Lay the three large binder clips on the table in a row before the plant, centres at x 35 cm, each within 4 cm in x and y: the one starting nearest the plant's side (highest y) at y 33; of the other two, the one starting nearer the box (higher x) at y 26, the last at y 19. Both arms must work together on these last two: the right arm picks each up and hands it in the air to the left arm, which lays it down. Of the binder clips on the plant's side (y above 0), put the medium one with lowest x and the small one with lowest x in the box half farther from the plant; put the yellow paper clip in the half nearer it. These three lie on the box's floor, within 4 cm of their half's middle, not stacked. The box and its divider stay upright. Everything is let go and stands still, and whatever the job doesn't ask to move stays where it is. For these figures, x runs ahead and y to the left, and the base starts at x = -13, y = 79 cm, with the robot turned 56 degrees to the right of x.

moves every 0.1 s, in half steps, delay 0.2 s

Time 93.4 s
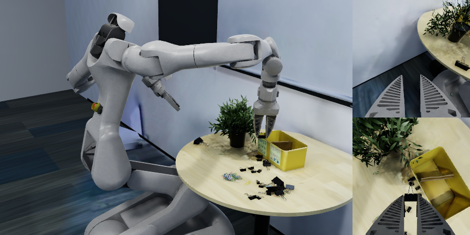C520 R595672662500598521599503486031e555577579 L504680777565576503504500400040e379622737 E500533

R538516481500556504500
R540518477497556505500e501502507
R542514483500554504500e501486503
R562490497504556497500
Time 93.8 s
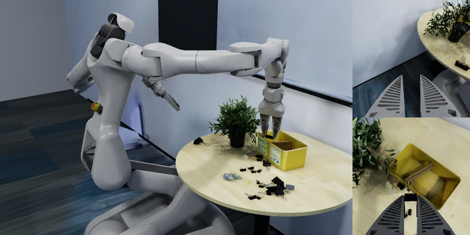C520 R602674659505598521585507448031e555582582 L504680777565576503504500400040e379622737 E500533

R560492496504556497500
R551498491501550498500
R544498492501544498500
R529498496501524498500
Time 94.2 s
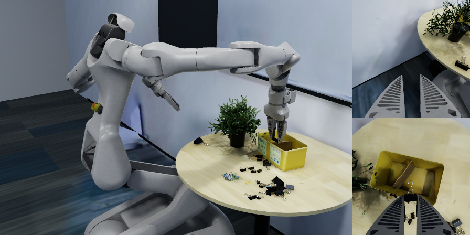C520 R610676657510598519559510420031e555581581 L504680777565576503504500400040e379622737 E500533

R515498496499506497500
R506498496
R505498498
R506498496
